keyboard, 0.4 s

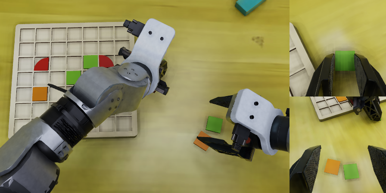R 102 637 163, -78 54 31, 36 0 93, 59. L 22 691 291, 29 77 57, 88 1 -47, 24. Camera 705, 0 95 31, 100 0 0

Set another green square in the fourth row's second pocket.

R> a8 f2 w2 L> a27 r26 s5 i1 q3 l2 x7
